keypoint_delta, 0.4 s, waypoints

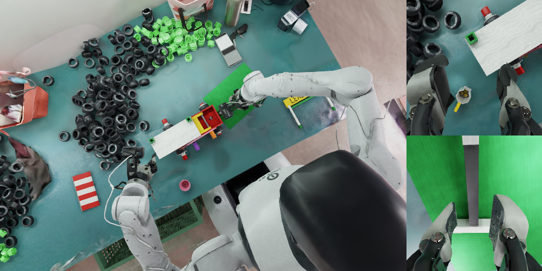R 152 1220 202, -22 97 -12, -50 -1 87, 36. L -220 1008 -35, 1 77 64, 100 0 -2, 49. Camera 1265, 0 100 4, 100 0 0

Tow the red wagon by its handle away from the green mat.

R498516497499499503503500495 L500500500505500500496500500
